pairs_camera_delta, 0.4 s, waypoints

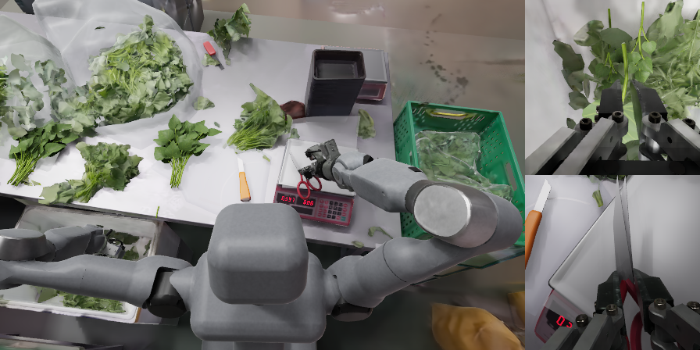R 142 -17 1078, -35 0 94, 85 -41 32, 15. L -635 341 1248, -17 42 89, -30 84 -45, 10. Camera 1095, 0 -47 -88

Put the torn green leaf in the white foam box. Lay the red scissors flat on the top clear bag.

R: position x=-124 y=-12 z=+11 rotation rx=-1.7 ry=-3.6 rz=-8.5 grip=-5 | L: position x=-14 y=+58 z=+108 rotation rx=+0.0 ry=-0.9 rz=-0.6 grip=-3
